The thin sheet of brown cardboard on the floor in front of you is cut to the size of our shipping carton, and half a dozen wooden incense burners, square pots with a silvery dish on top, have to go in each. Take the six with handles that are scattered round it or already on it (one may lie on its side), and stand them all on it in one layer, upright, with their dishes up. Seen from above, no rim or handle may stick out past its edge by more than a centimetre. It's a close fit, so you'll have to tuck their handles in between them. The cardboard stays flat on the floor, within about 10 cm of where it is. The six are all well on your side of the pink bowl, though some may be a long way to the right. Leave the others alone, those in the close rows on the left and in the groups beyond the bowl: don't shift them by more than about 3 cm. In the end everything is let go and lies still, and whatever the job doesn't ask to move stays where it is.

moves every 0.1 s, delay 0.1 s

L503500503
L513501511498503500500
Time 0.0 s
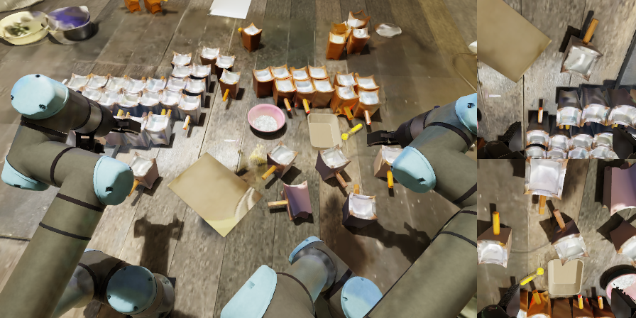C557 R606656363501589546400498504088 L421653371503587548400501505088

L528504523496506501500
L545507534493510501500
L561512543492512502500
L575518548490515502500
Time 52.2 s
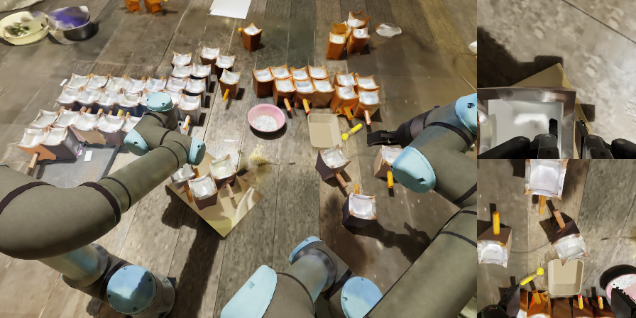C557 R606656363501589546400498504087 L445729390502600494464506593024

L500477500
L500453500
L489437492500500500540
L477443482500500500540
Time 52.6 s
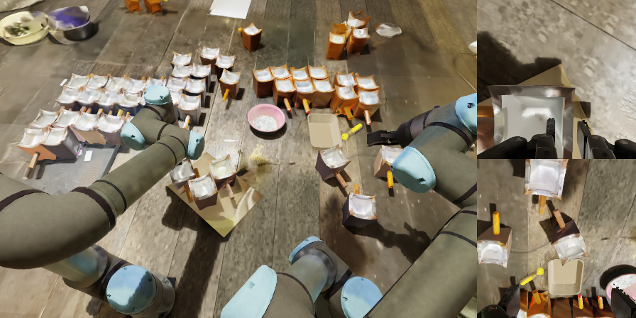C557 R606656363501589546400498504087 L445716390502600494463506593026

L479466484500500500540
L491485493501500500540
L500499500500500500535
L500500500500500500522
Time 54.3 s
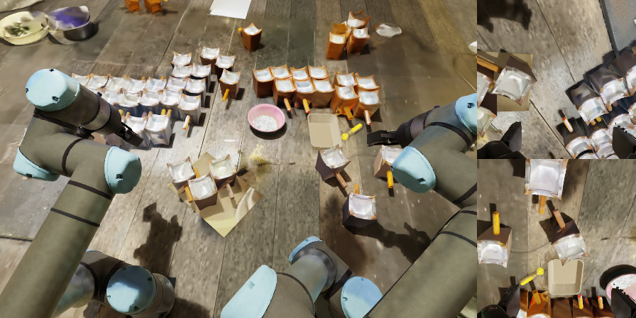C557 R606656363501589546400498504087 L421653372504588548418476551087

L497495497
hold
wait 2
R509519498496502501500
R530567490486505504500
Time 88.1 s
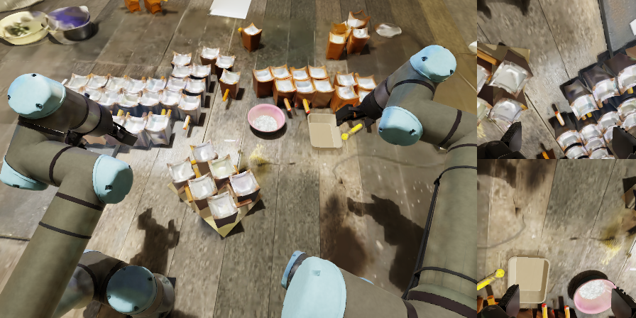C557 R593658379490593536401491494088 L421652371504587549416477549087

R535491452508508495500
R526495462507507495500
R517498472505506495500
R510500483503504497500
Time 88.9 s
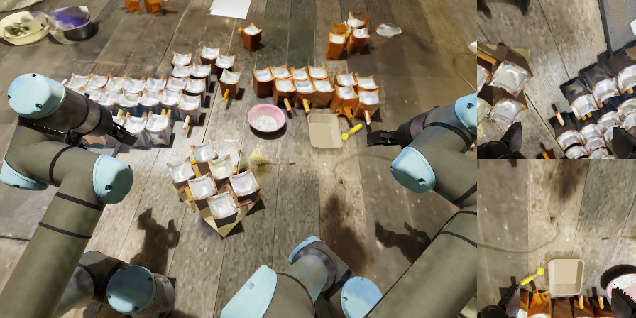C557 R606656363501589546400498505088 L421652371504587549416477549087

hold
hold
hold
hold
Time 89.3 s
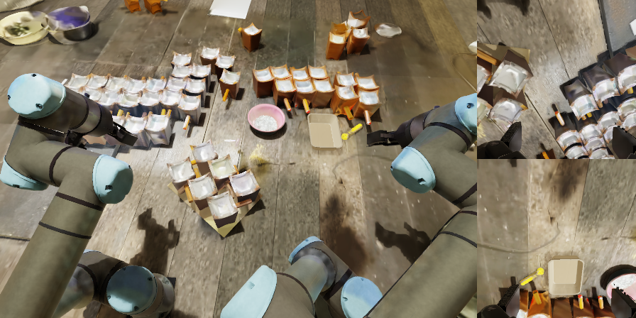C557 R605656363501589546400498505088 L421652371504587549416477549087

hold
hold
hold
hold
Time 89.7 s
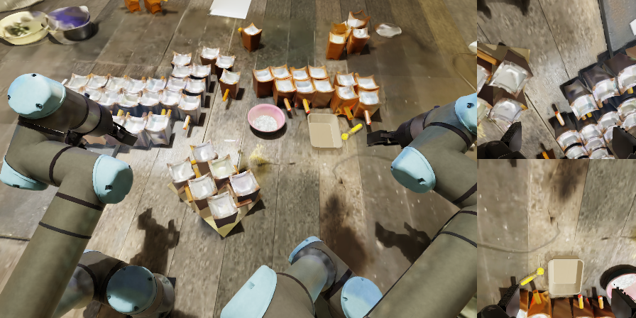C557 R605656363501589546400498505088 L421652371504587549416477549087

hold
hold
hold
hold
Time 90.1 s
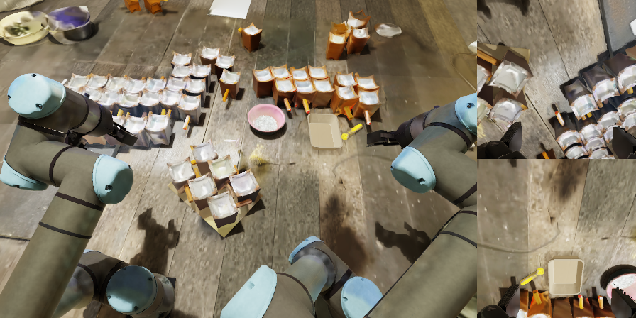C557 R606656363501589546400498505088 L421652371504587549416477549087

done
